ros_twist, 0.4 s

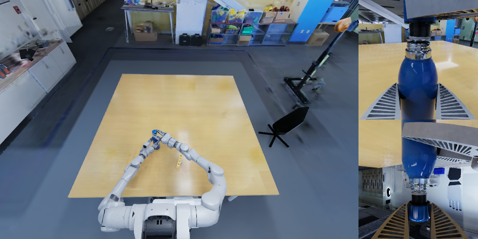R 692 128 276, 58 81 -9, -81 59 0, 43. L 697 132 146, 88 -39 -27, -40 -92 1, 73. Camera -91 -61 1401, 64 -3 -77, -1 -100 2

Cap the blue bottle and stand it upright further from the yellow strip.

right_twist: {linear: {x: 0.002, y: 0.000, z: -0.011}, angular: {x: 0.00, y: 0.00, z: 0.00}}
right_gripper: {position: 0.030}
left_twist: {linear: {x: 0.000, y: 0.000, z: 0.000}, angular: {x: 0.00, y: 0.00, z: 0.00}}
left_gripper: {position: 0.055}
